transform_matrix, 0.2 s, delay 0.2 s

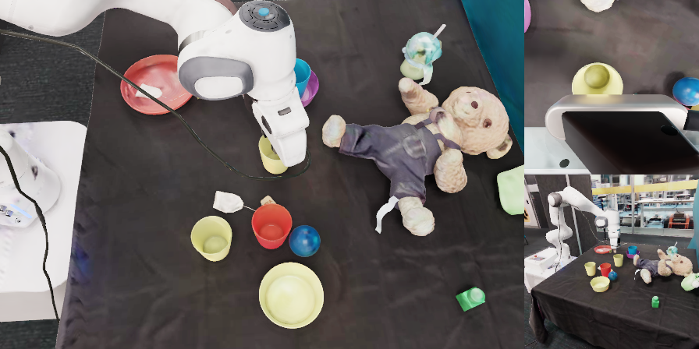R 586 -48 142, 4 -12 -99, 36 -92 12, 31. Camera 542 -483 851, 3 45 -89, 100 -6 0
matrix: 0.931 0.362 0.044 0.586 0.365 -0.924 -0.115 -0.048 -0.001 0.123 -0.992 0.142; gripper: 0.031

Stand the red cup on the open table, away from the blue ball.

matrix: 0.898 0.436 0.056 0.568 0.440 -0.892 -0.108 -0.105 0.002 0.121 -0.993 0.140; gripper: 0.032
